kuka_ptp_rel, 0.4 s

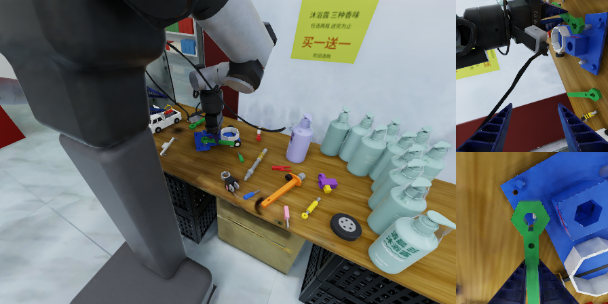R joints -54 -23 71 -71 -47 72 -130, 338 -92 56, 1 -1 -100, 97 24 0, 16. L joints 27 25 -10 -105 119 35 -58, 281 125 212, 67 -69 -27, -8 29 -95, 61. Camera -279 -440 585, 69 33 -64, 44 -90 1

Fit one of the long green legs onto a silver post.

R: PTP_REL {A1 -0.04, A2 0.64, A3 0.05, A4 1.25, A5 0.01, A6 -0.51, A7 -0.42}
R: GRIP(0.0)
L: PTP_REL {A1 -0.05, A2 -0.05, A3 0.12, A4 0.11, A5 0.13, A6 0.12, A7 0.18}
L: GRIP(60.1)
